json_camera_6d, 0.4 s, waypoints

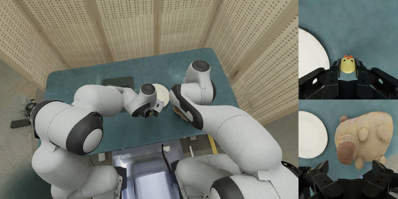R 205 4 920, 1 42 91, 89 41 -20, 85. L -2 87 1062, 1 42 91, -47 81 -37, 25. Camera 1063, -1 -43 -90
{"right": {"position": [0.205, 0.004, 0.920], "rotation": [0.451, -0.813, 0.368, 0.892, 0.406, -0.198], "gripper": 0.085}, "left": {"position": [-0.002, 0.087, 1.062], "rotation": [0.885, 0.418, -0.204, -0.465, 0.806, -0.365], "gripper": 0.025}}

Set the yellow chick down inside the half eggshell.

{"right": {"position": [0.227, -0.012, 0.883], "rotation": [0.451, -0.810, 0.375, 0.892, 0.401, -0.208], "gripper": 0.085}, "left": {"position": [-0.041, 0.076, 1.056], "rotation": [0.882, 0.420, -0.215, -0.471, 0.802, -0.367], "gripper": 0.000}}
